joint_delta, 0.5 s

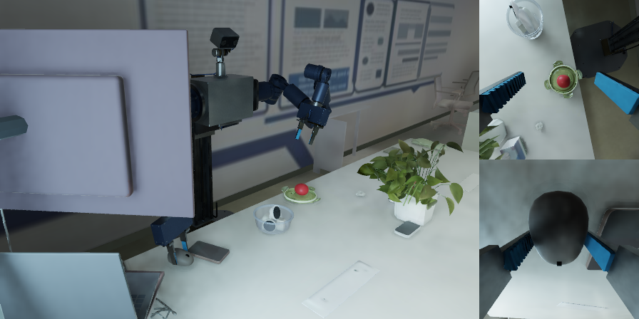R joints 128 -56 68 82 43 -98 -5, 495 -573 46, 17 5 -98, -33 94 0, 62. L joints -151 -91 131 -98 -68 119 26, 464 164 307, -9 -34 -94, -96 26 -1, 92. Torso joints 557. Base. Camera 1386 -1154 783, -67 66 -34, 70 72 0

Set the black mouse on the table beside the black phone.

R494496500493493512502484 B500500501
